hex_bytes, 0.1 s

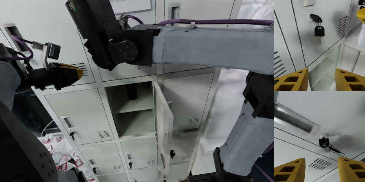R -121 97 417, -28 15 95, 57 82 4, 36. L -229 162 404, 69 16 70, 71 1 -70, 29. Camera 727, -6 56 83, 100 10 0

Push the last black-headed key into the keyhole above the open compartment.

8008008008008008009CD800800800800800800ADB
